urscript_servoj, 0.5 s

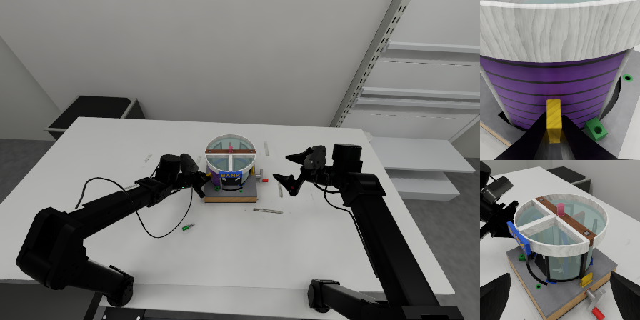R joints 2 75 73 -38 -50 -31, 325 -176 254, 51 77 -38, 83 -55 0, 87. L joints -22 87 53 3 26 19, 374 79 107, 52 -69 -50, -80 -60 0, 10. Camera -59 -33 739, 64 -1 -77, 2 -100 3
servoj([0.0344, 1.3086, 1.2710, -0.6643, -0.8774, -0.5337]) # right
rq_move(2) # right
servoj([-0.3867, 1.5209, 0.9171, 0.0563, 0.4467, 0.3238]) # left
rq_move(226) # left

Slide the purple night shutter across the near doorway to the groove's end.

rq_move(1) # right
servoj([-0.4665, 1.4771, 0.8609, 0.1100, 0.3053, 0.2185]) # left
rq_move(255) # left
